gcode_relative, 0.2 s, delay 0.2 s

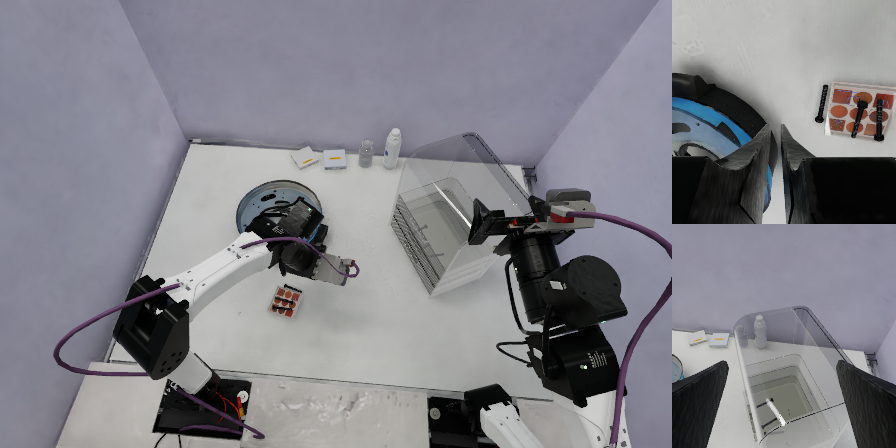R 279 -246 451, 99 12 10, 12 -99 5, 86. L 296 104 105, 16 -35 -92, -94 23 -25, 8. Camera -83 4 943, 52 4 -86, 8 -100 1

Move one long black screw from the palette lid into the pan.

T2 G91 G1 X-0.4 Y1.8 Z-6.0 A0.6 B0.8 C0.2 S9.0
